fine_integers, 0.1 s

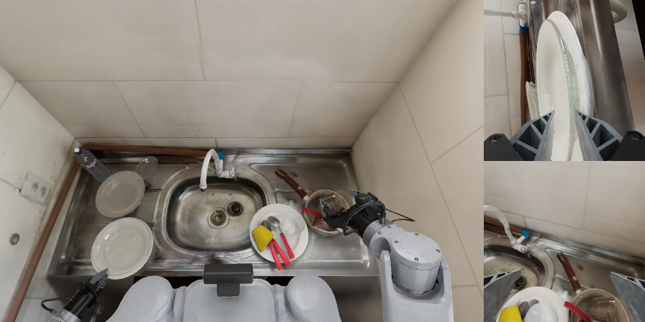R 256 -292 411, 77 24 -59, 30 -96 0, 82. L 117 461 55, 86 -35 -37, -36 11 -93, 18. Camera 8 -23 1082, 48 -2 -88, -2 -100 1
25635,-29157,41060,-26547,-4020,-13523,8200,11658,46136,5496,-12561,17983,-12420,1765

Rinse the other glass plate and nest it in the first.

25635,-29157,41060,-26547,-4020,-13523,8199,12263,45860,5786,-12422,17945,-12532,1770
